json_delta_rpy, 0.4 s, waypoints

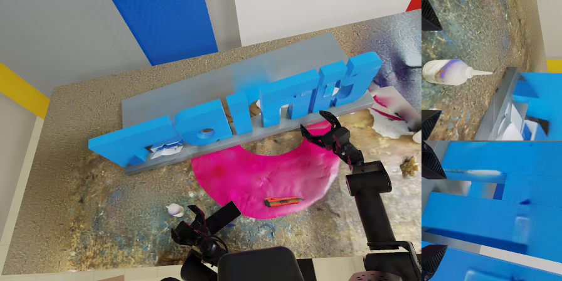R 634 -271 134, 89 43 -18, 45 -88 15, 90. L 275 321 108, 55 67 -50, 77 -64 0, 103. Camera 146 -40 1091, 42 19 -89, -5 -97 -23

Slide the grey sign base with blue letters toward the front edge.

{"right": {"position": {"x": 32.7, "y": -83.1, "z": -3.5}, "rotation": {"roll": 10.1, "pitch": -1.6, "yaw": -18.1}, "grip": 0.88}, "left": {"position": {"x": 0.1, "y": 0.0, "z": 0.0}}}
